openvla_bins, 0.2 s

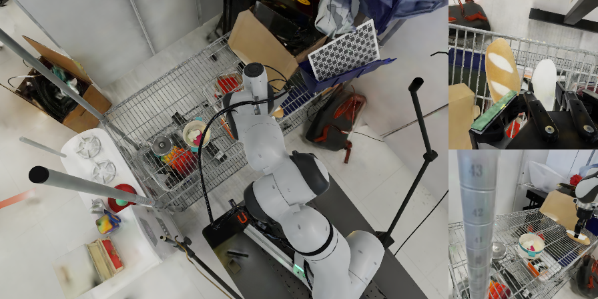R 157 -164 1305, 17 31 94, -66 74 -12, 36. Camera 1271, 0 -23 -97

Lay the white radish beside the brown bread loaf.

125 127 143 128 128 128 0
